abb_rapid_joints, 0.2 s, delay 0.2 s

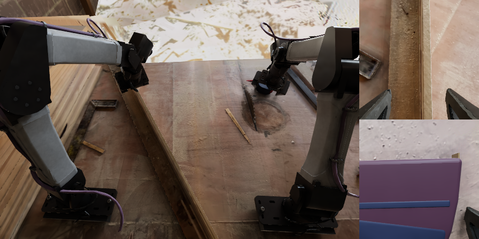R joints -5 134 98 -37 7 22, 503 -362 16, 28 -15 -95, -46 -89 1, 88. L joints -21 107 73 -34 -27 -46, 417 223 110, 47 30 -83, 51 -86 -2, 52. Camera -82 -1 571, 59 4 -81, 5 -100 -2
T_ROB_R: MoveAbsJ [-4.6,133.6,97.6,-36.9,7.3,21.5], vmax, fine, tool0;
T_ROB_R: g_MoveTo 88.3;
T_ROB_L: MoveAbsJ [-20.7,106.9,73.1,-34.2,-26.7,-46.2], vmax, fine, tool0;
T_ROB_L: g_MoveTo 51.8;

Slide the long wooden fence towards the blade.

T_ROB_R: MoveAbsJ [-4.0,131.9,97.9,-38.7,7.5,22.2], vmax, fine, tool0;
T_ROB_R: g_MoveTo 89.4;
T_ROB_L: MoveAbsJ [-20.7,106.9,73.0,-33.9,-26.7,-46.2], vmax, fine, tool0;
T_ROB_L: g_MoveTo 51.4;
